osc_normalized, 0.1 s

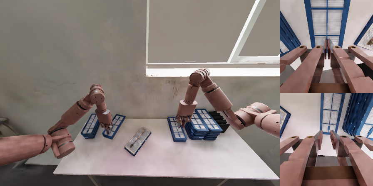R 461 -251 141, 0 0 -100, 10 -100 0, 20. L 459 223 86, 0 1 -100, -30 -95 -1, 2. Base. Camera 54 0 645, 85 2 -53, 1 -100 -2

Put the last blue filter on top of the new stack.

[-0.024, 0.088, 0.027, -0.004, 0.005, 0.210, 0.47, -0.024, -0.115, 0.013, -0.001, 0.004, -0.232, 1.00, 0.000, 0.000, 0.000]
